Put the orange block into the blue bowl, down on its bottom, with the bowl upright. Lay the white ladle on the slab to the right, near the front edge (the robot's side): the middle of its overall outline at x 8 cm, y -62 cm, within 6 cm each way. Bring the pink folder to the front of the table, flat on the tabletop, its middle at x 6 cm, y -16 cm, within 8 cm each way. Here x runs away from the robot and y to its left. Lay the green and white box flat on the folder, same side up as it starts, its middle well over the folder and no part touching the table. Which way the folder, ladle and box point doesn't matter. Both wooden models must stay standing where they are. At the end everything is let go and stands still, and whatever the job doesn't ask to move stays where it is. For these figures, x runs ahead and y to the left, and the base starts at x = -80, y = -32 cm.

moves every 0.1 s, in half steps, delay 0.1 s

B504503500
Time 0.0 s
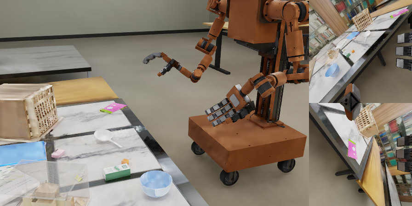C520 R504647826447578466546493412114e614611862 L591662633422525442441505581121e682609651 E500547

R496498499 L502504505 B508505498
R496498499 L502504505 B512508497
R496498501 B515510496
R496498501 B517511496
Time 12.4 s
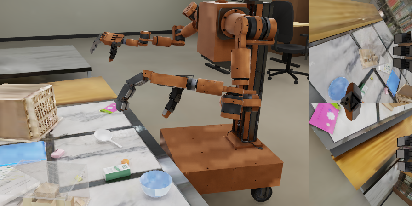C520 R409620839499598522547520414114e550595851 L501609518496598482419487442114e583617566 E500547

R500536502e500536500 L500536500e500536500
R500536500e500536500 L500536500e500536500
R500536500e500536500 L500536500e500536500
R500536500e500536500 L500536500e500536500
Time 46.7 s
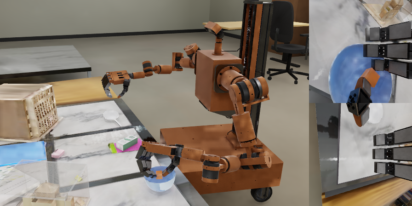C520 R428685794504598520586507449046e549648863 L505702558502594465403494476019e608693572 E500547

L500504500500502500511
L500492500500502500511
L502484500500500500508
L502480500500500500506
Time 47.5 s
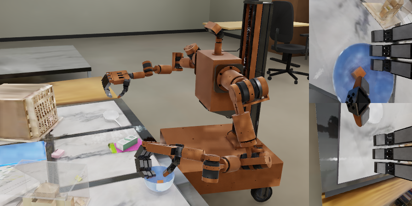C520 R428685794504598520586507449046e549648863 L505702558503594466403494477036e608693571 E500547

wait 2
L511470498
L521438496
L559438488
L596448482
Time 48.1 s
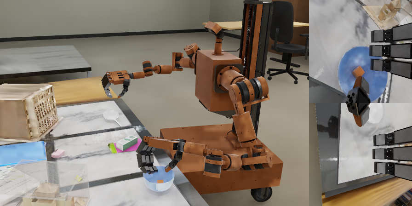C520 R428685794504598520586507449046e549648863 L507696558503594466403495477035e608692569 E500547

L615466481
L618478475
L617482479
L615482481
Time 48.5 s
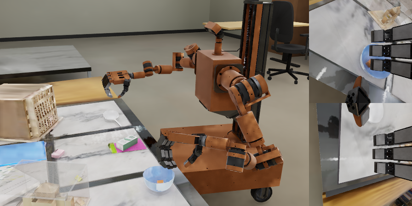C520 R428685795504598520585507449046e549648863 L532686553502594465403494477035e624688565 E500547

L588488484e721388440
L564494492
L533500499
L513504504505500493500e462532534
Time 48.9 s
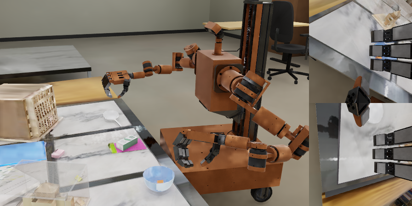C520 R428685794504598520586507449046e549648863 L548683549501594465403493477035e658670557 E500547

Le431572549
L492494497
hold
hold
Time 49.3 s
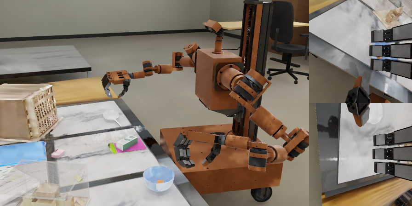C520 R428684794503598520586507449046e549647862 L549684550503594466403495478035e654673560 E500547

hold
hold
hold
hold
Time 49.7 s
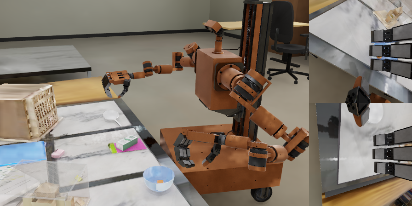C520 R428685794504598520586507449046e549647862 L549683550503594466403495478035e654673560 E500547

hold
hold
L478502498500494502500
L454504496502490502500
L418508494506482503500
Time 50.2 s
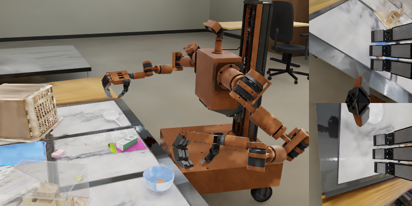C520 R428685794503598520586507449046e549647862 L546684550503594466403494475035e652674560 E500547

L390510491507476505500
L378510487505474505506
L372510488507474505506
L372508488507472507500
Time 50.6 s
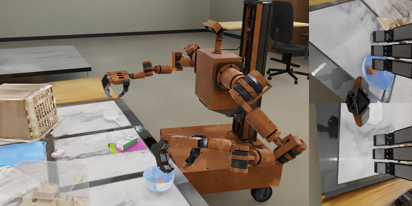C520 R428685794503598520586507449046e549647862 L523687548506596472409493458041e641679559 E500547

L372508490507472505500
L380508490505474505500
L390510491503478505505
L418504492503484505506e432520519
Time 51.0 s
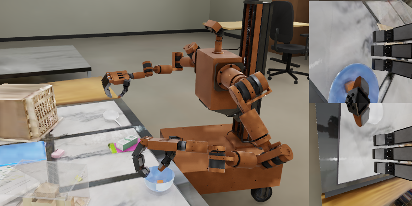C520 R428685794503598520586507449046e549647862 L501689546507597478418493443041e628683558 E500547

L448500495504490503500e452516522
L476498498502494502500
L494498499
hold
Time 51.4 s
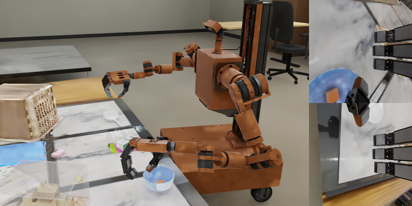C520 R428685795504598520586507449046e550647862 L488689546507598480423492436047e617686561 E500547

hold
hold
L504528503
L506554503500502498500
L505558507
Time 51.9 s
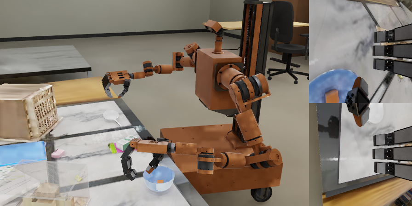C520 R428685795504598520586507449046e550647862 L488693545506598479424491436047e617687563 E500547

L503548505
L503544505
L501540504e494510537
L499528504502500500485e493508527
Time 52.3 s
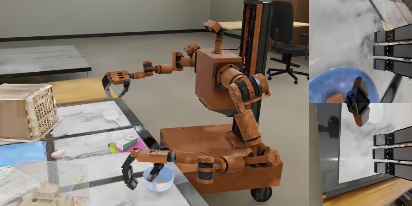C520 R428685795504598520586507449046e550647862 L489704546507598480423492437047e618689569 E500547

L500516502502500500485
L500508500500500500490
L500504500500500500485
L500504500500500500484
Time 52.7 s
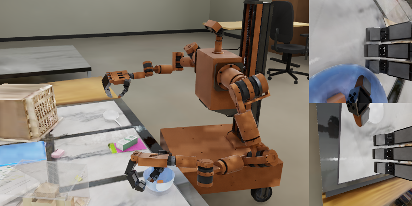C520 R428685795504598520586507449046e550647862 L489707546507598480423493436018e617690573 E500547

L500504500500500500482
hold
hold
hold
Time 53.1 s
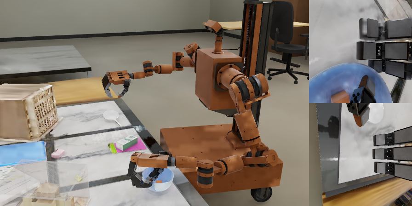C520 R428685795504598520586507449046e550647862 L489708546507598480423493436000e617690573 E500547

hold
hold
L496496489
L494494477
L491494470
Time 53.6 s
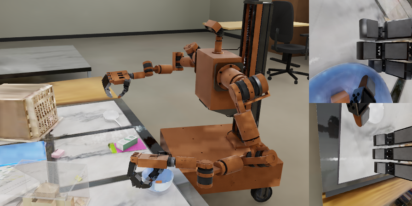C520 R428685795504598520586507449046e550647862 L488708545507598481423493436000e616690572 E500547

L491496470
L492500472
L492502474
L495500481500500500514
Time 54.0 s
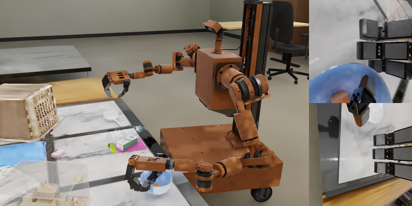C520 R428685795504598520586507449046e550647862 L487708539507598481423494437000e613689569 E500547

L496498489500500500512
L499496496500500500521
L500494500500500500515
L500496500500500500520
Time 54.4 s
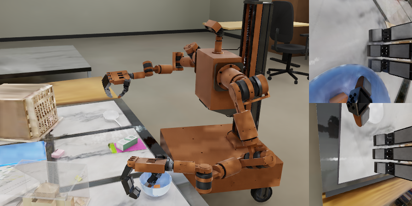C520 R428685795504598520586507449046e550647862 L486708537507598481423493436029e612689567 E500547

L500496500500500500515
L500496500
hold
hold
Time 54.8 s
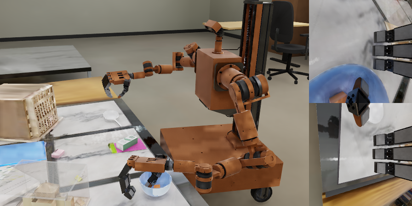C520 R428685795504598520586507449046e550647862 L486707537507598481423493437046e612689567 E500547

hold
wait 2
L506462499
L512428498
L551420488
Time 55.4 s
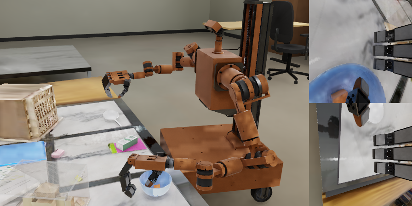C520 R428685795504598520586507449046e550647862 L487702537507598482423494436047e615688565 E500547

L586420480
L609448480
L623472478e581492526
L627482481e577492537
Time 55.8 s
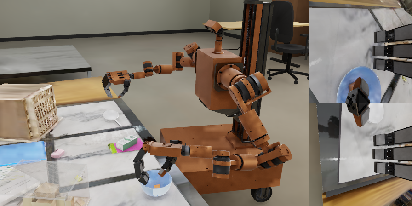C520 R428685795504598520586507449046e550647862 L505687533507598480423493437047e628684560 E500547

L623482478
L596486486
L567490489
L531494495
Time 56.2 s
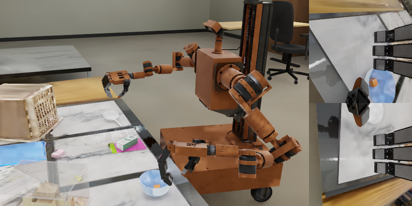C520 R428685794503598520586507449046e550647862 L528684528507598481423493436047e641682565 E500547

L508498499e514492498
Le511492498
hold
hold
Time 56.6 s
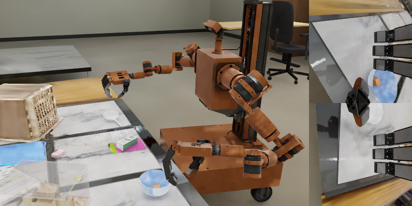C520 R428685794503598520586507449046e549647862 L531684528508598481424493436047e644681566 E500547

hold
hold
hold
hold
